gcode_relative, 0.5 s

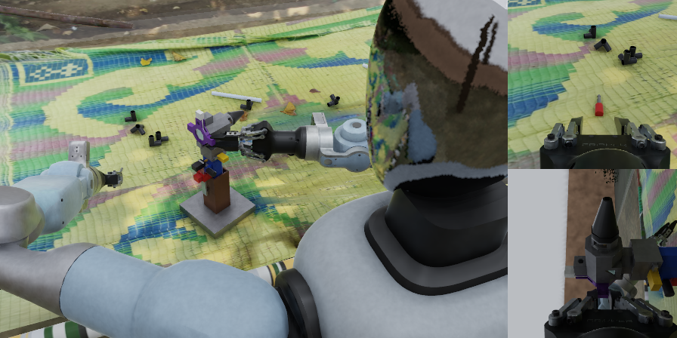R 540 92 260, 35 94 1, 0 1 -100, 16. L 754 326 41, 73 -25 -64, -33 -94 0, 45. Camera -243 272 883, 71 -24 -66, -32 -95 0

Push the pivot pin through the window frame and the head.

T1 G91 G1 X0.0 Y0.0 Z0.0 A0.0 B0.0 C0.0 S0.0
T2 G91 G1 X17.8 Y-8.7 Z-16.7 A0.3 B-1.4 C-1.1 S30.9
